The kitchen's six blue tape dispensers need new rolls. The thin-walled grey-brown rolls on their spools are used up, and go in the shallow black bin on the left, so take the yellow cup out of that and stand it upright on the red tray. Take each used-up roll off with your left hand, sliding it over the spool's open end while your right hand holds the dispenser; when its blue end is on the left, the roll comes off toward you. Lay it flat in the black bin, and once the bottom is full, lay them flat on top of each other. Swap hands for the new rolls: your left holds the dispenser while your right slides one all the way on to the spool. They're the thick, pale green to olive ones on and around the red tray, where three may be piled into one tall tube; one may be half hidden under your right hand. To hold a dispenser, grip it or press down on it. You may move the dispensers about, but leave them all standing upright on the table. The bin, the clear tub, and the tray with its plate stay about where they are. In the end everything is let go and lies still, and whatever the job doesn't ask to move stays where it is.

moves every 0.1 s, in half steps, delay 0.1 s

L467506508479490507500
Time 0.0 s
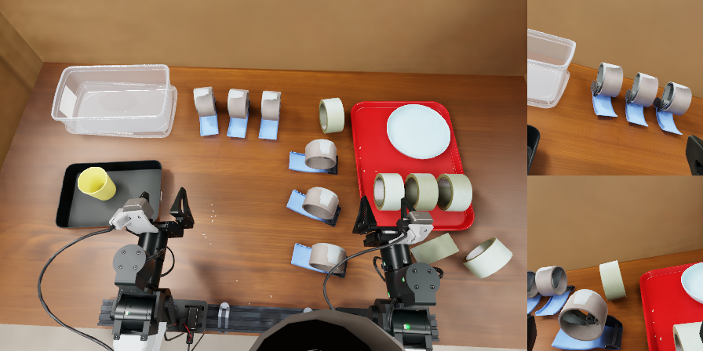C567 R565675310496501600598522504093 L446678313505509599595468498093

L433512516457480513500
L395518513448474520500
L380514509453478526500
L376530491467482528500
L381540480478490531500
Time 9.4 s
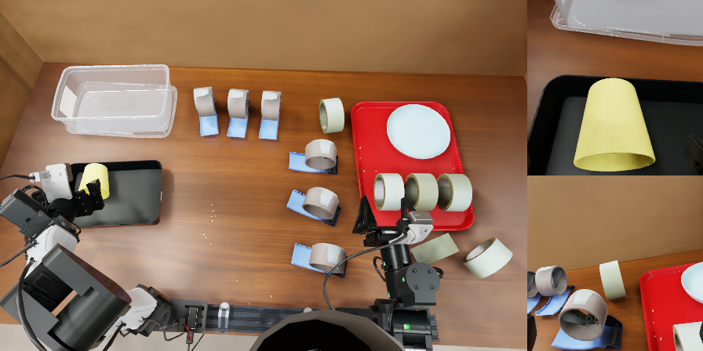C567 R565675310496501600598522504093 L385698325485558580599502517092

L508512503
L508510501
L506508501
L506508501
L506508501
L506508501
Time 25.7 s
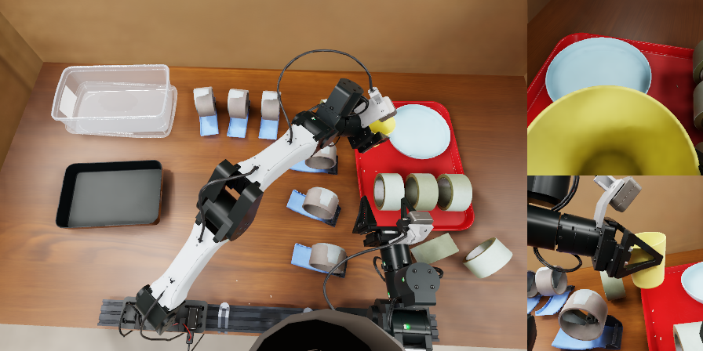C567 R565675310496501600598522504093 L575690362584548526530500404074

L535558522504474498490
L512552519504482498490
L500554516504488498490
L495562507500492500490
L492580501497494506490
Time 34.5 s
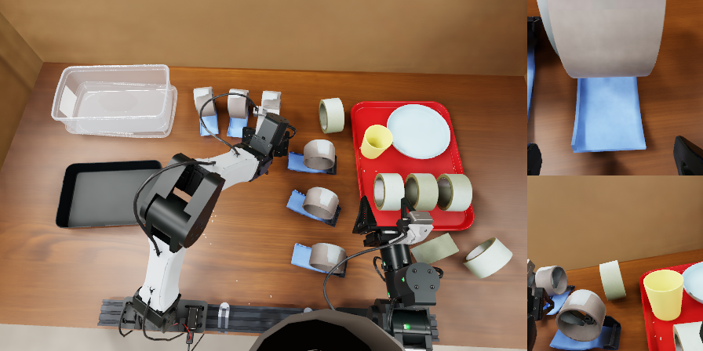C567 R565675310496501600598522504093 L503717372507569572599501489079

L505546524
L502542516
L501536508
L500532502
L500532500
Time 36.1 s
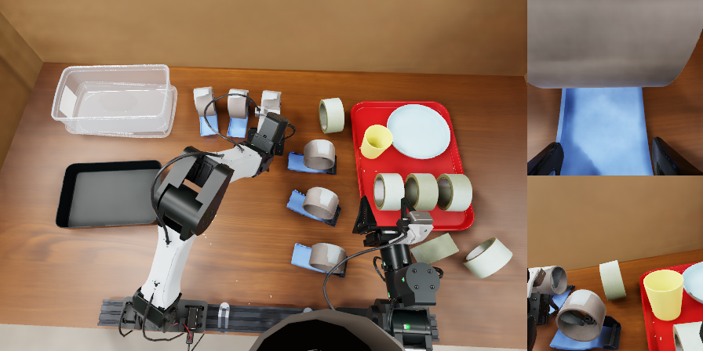C567 R565675310496501600598522504093 L503724376508570571599500488054

L496480498
L496456498
L498452498
L500448500
L502454504
L505454505506500497490
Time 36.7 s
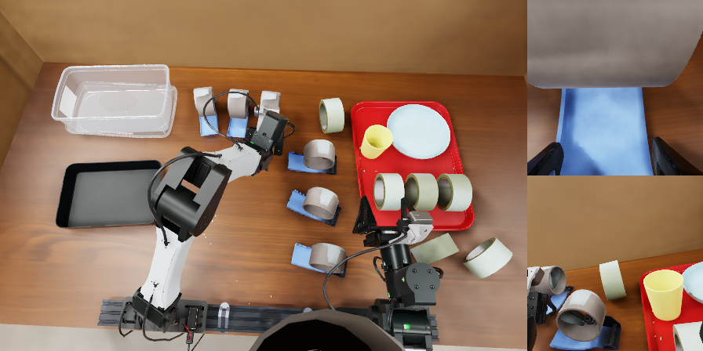C567 R565675310496501600598522504093 L503723375507572569599501488054

L505454505506500497490
L505456507506500497490
L505456507508500497490
L505456507508500497490
L507458509508500497490
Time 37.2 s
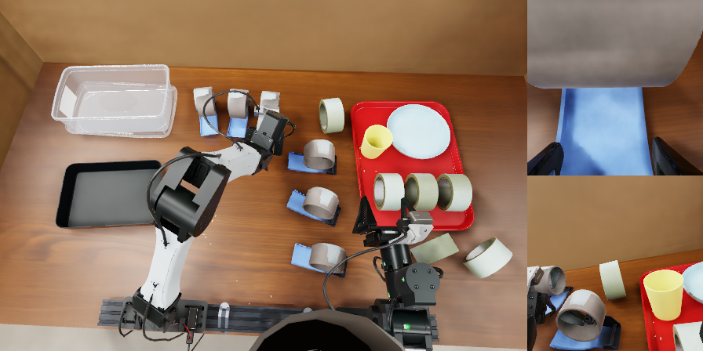C567 R565675310496501600598522504093 L502722375507573568599502488054

L507460509508500497490
L505470507508500497490
L505484505
L504494503
hold
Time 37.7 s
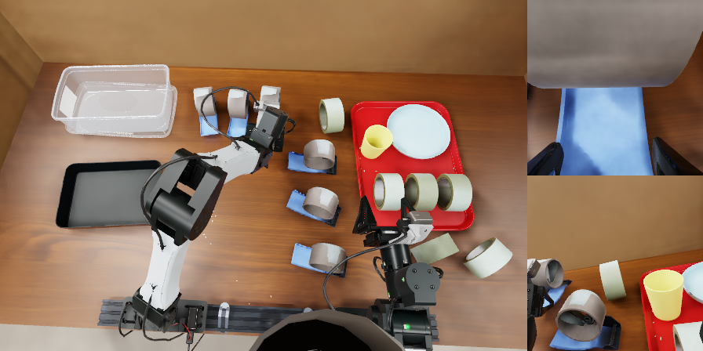C567 R565675310496501600598522504093 L503717376508571570599501488054

hold
hold
hold
hold
hold
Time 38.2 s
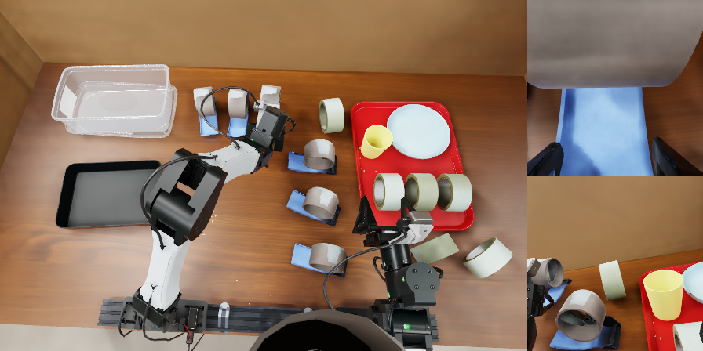C567 R565675310496501600598522504093 L503717376508571570599500488054

L491504457498504500490
L485504413498510500490
L460510386497528504490
L452512385497546504490
L444518402493564505490
L437526415491576507490
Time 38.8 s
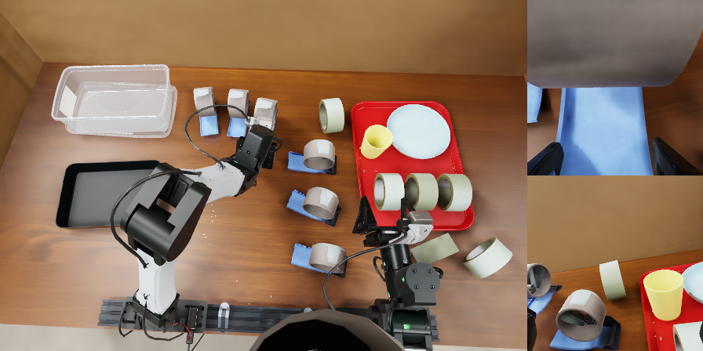C567 R565675310496501600598522504093 L496715362517568572597501476054

L442526422493582505490
L457524415492590503490
L469520409494594501490
L470516405496596498490
L470512403498596496490
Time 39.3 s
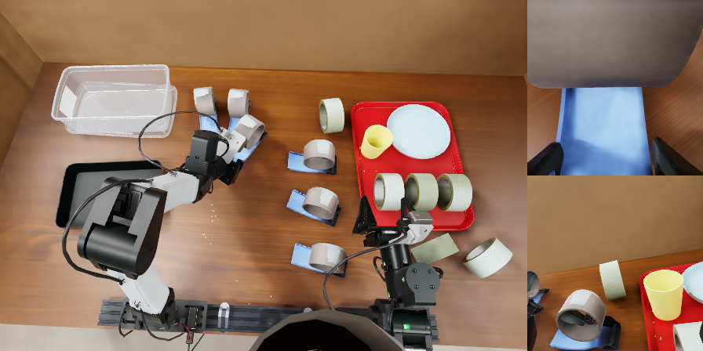C567 R565675310496501600598522504093 L478717351540573556579504439054

L472508403499596492490
L475500410505594487490
L477486428512592484490
L484490448516580482490
L491504457514570482490
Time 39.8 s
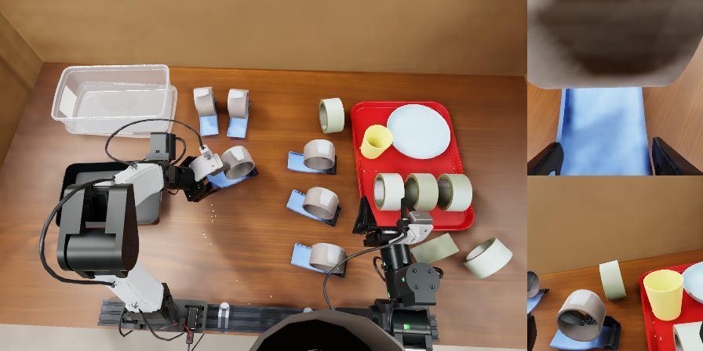C567 R565675310496501600598522504093 L465718335558578524541498409054

L506528467510548481490
L518540480508530481490
L524536483502516482490
L524530479494506481490
L521526471488502483490
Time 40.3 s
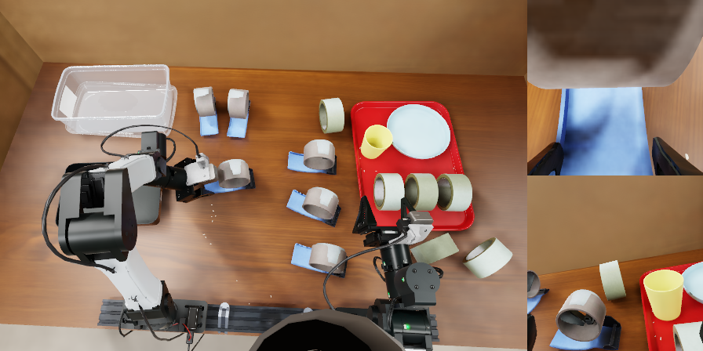C567 R565675310496501600598522504093 L462721335564575517518507402054

L518524468486502484490
L518524464484502484490
L518524464484502486490
L518524464482502486490
L518524464482502484490
L516522466484500488525
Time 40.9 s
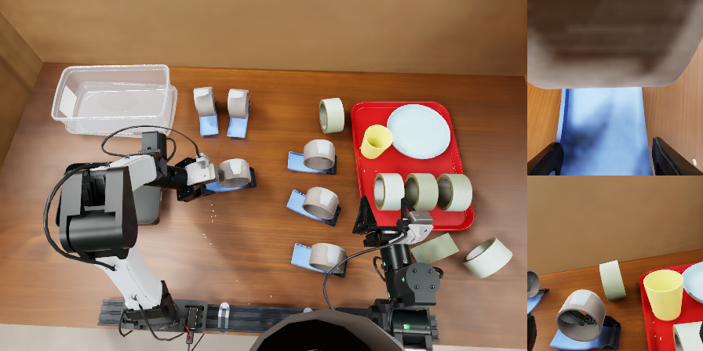C567 R565675310496501600598522504093 L463722335566573517517507402054

L509514475489500493525
L504508485494500497521
L502500496
hold
hold
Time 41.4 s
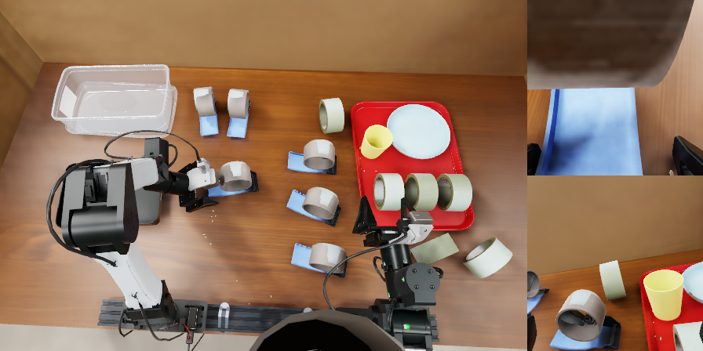C567 R565675310496501600598522504093 L464724331569571513517501402078

hold
hold
L481476496
L465454494
L456434503506500501500
L455416524519502504500
